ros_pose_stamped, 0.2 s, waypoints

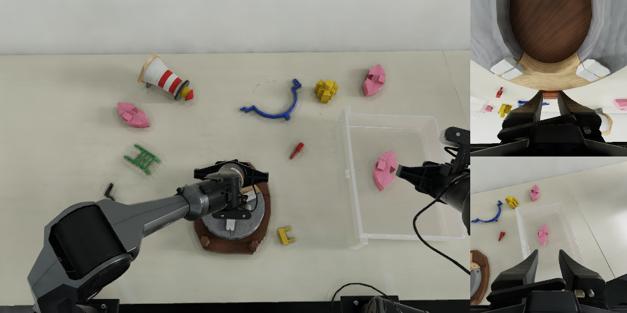R 243 -378 231, 53 -18 -83, -32 -95 1, 36. L 332 -10 53, 54 -8 -84, 9 100 -4, 25. Camera 9 -10 834, 42 -1 -91, -1 -100 0
right_pose: {position: {x: 0.2435, y: -0.3779, z: 0.2312}, orientation: {x: 0.944, y: -0.152, z: 0.289, w: 0.051}}
right_gripper: {position: 0.0365}
left_pose: {position: {x: 0.3322, y: -0.0104, z: 0.0526}, orientation: {x: 0.037, y: 0.958, z: -0.032, w: 0.283}}
left_gripper: {position: 0.0253}

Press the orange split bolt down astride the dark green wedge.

right_pose: {position: {x: 0.2424, y: -0.3776, z: 0.2343}, orientation: {x: 0.943, y: -0.151, z: 0.292, w: 0.052}}
left_pose: {position: {x: 0.3311, y: -0.0095, z: 0.0517}, orientation: {x: 0.037, y: 0.958, z: -0.032, w: 0.283}}
left_gripper: {position: 0.0403}
